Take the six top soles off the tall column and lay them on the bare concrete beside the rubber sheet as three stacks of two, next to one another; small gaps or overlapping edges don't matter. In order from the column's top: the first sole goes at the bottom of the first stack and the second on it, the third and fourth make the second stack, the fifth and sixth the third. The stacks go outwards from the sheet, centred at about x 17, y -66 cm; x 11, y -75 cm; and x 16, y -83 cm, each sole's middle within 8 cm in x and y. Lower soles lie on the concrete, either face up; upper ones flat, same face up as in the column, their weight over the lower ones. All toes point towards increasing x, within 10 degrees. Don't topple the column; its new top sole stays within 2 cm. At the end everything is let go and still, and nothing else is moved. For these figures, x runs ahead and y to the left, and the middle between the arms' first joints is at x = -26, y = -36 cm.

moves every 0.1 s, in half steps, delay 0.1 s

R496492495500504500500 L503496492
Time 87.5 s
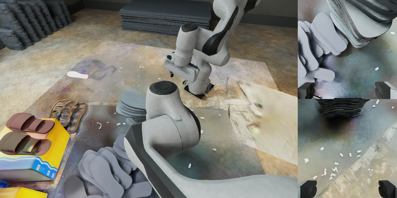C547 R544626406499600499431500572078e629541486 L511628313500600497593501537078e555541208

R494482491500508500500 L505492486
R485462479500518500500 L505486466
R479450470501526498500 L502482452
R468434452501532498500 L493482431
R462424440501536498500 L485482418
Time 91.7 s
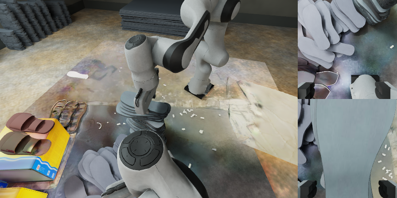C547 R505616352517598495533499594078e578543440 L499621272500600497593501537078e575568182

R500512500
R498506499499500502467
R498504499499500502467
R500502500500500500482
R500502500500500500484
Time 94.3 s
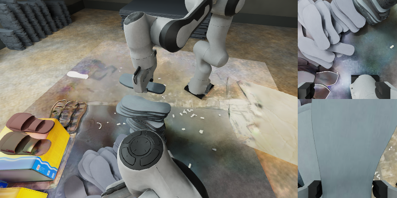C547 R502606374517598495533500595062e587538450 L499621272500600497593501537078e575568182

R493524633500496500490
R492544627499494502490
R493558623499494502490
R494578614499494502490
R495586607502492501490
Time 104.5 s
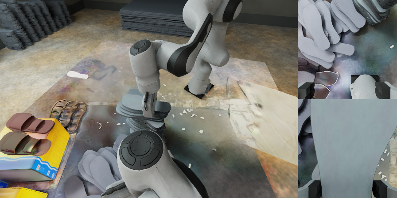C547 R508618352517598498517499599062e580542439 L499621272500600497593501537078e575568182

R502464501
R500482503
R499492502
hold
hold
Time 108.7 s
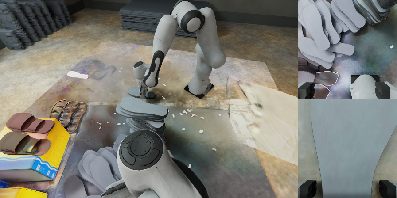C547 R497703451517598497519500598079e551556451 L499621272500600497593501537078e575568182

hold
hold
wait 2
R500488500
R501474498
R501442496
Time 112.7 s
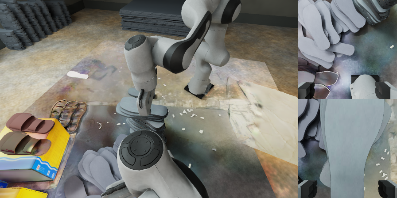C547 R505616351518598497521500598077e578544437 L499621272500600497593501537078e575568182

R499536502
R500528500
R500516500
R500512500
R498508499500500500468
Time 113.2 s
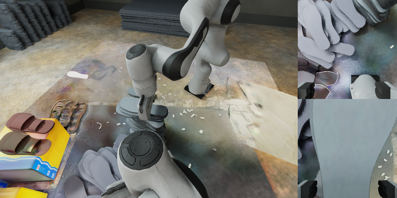C547 R505623351518598497521500598077e577544437 L499621272500600497593501537078e575568182

R498502499500500500468
R498500499500500500483
R500500500500500500484
R500500500500500500484
R500500500500500500484
R500494500
R500488500
R500474500
R502464501
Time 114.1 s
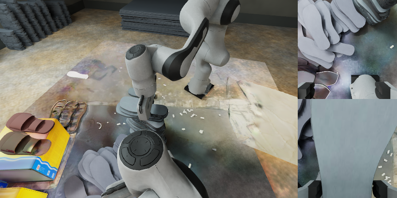C547 R505622351518598497521500598062e577544437 L499621272500600497593501537078e575568182

R502460501
R500464503
R500482503
R500496503
hold
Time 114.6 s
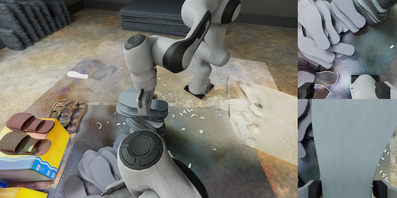C547 R505615351518598497521500598062e578544437 L499621272500600497593501537078e575568182

hold
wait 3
R503498517
R507494535
R514492574
R518494599
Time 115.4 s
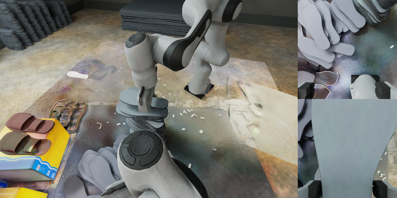C547 R506614356518598497521499598062e581542441 L499621272500600497593501537078e575568182

R523504625
R526510632
R528522633499498502490
R526530632
R524546628499496502490
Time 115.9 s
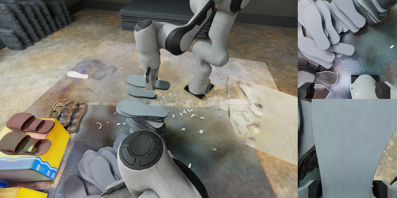C547 R511616389517598497520499598062e596535457 L499621272500600497593501537078e575568182

R523554625
R521566618
R520574613500496500490
R517586606
R515590602
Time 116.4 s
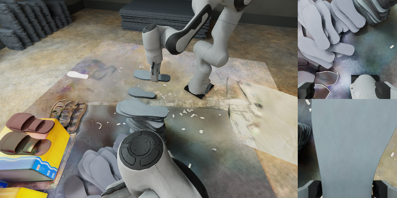C547 R516631418518598498518499598062e608535468 L499621272500600497593501537078e575568182

R516596595499496502490
R516600590
R514608587
R510612586499498502490
R509612583
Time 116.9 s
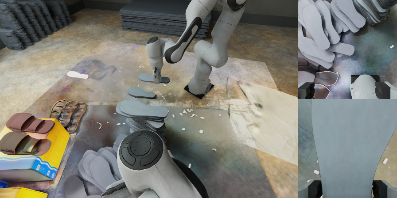C547 R522659445518598497516500599062e602535468 L499621272500600497593501537078e575568182

R509612580500498500490
R508612567
R505612555
R501602533
R497592518
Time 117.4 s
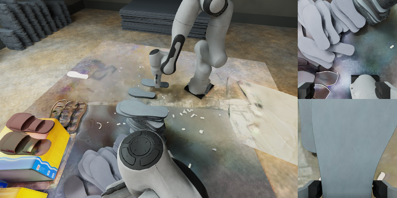C547 R525688463518598498515499599062e577540460 L499621272500600497593501537078e575568182

R492574504
R495562504
R496540502
R498528499
R497512498
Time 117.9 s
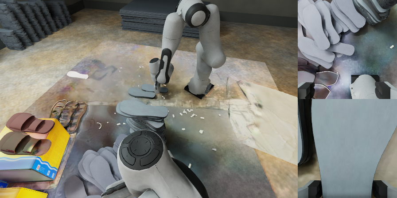C547 R525704465518598498514499599062e557550455 L499621272500600497593501537078e575568182

R498506499
hold
hold
hold
R498500499500498500517
R498500499500498500517
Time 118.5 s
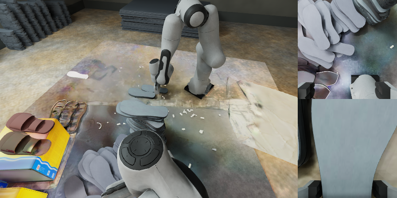C547 R525705465518598498514500599062e556551455 L499621272500600497593501537078e575568182

R498500499500500500515
hold
hold
hold
hold
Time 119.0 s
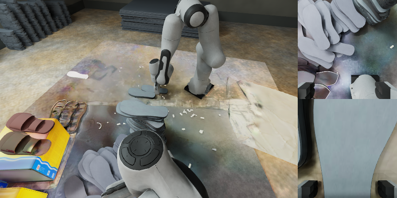C547 R524705465518598498514500599076e557551455 L499621272500600497593501537078e575568182

hold
R500488500
R500476500
R498444496
R499422492
R491398471
R483388458
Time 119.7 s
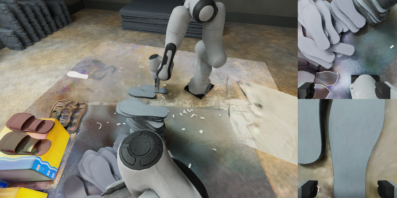C547 R523693463517598498514500599076e568544456 L499621272500600497593501537078e575568182

R472390436
R468398425
R466406414
R467408409
R471404413
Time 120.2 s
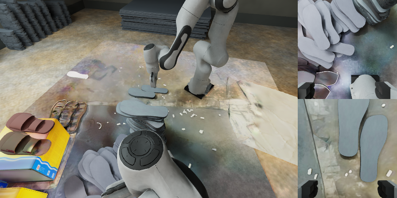C547 R515666444517598498514500599076e591536463 L499621272500600497593501537078e575568182

R475404415
R480402414
R483402411500498500500
R485404408
R488406407
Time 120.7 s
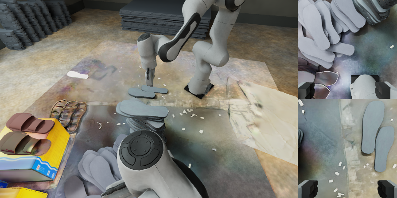C547 R508641421517599498513500599076e597535464 L499621272500600497593501537078e575568182

R491412403
R490416397
R492430388
R493436387
R496452379
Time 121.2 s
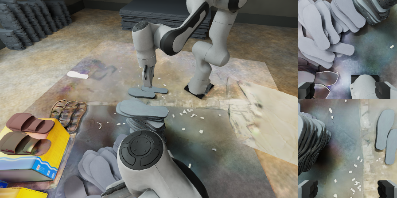C547 R506621397517599498513500599076e595535459 L499621272500600497593501537078e575568182

R497462374501498498500
R496484372
R497496374
R497508397
R498510417
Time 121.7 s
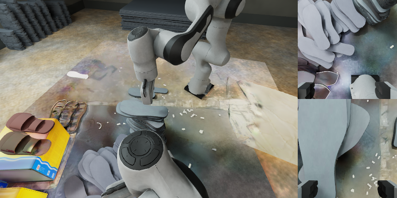C547 R506614361517599499512499599076e584540443 L499621272500600497593501537078e575568182

R499508447
R498506464
R501502486
hold
hold
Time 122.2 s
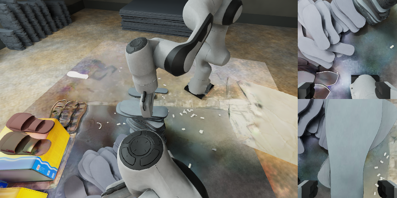C547 R506616350517598499512499599076e579544436 L499621272500600497593501537078e575568182

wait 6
R502512501
R502522501
R501536498
R498540496
R498538496
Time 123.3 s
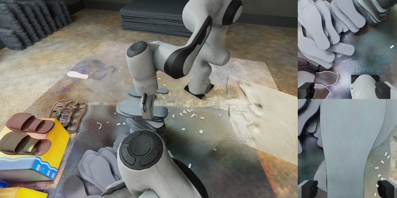C547 R506620351518598499512499599076e579544436 L499621272500600497593501537078e575568182

R500530497
R500518497
R500512497
R498506496499500502469
R498504499499500502469
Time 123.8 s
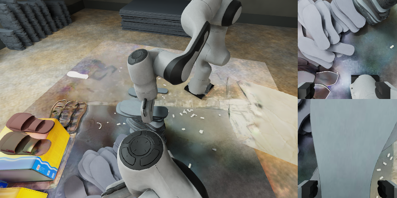C547 R506626350517598499512499599069e578545435 L499621272500600497593501537078e575568182

R498502499500500500483
R500500500500500500484
R500500500500500500484
R500500500500500500484
R500496500
R500490500
R500474500
R500462500
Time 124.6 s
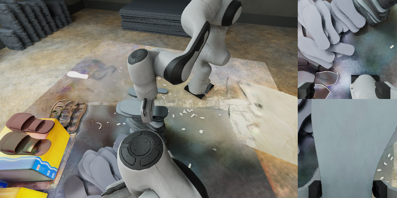C547 R506625350517598498512500599062e578544435 L499621272500600497593501537078e575568182

R500460500
R500466500
R498482499
R498494499
hold
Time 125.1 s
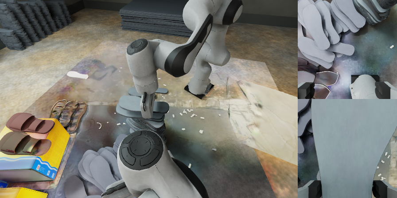C547 R506618350517598498512500599062e579544436 L499621272500600497593501537078e575568182

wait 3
R498494516
R499490532
R500484572
R503482598
R503492626
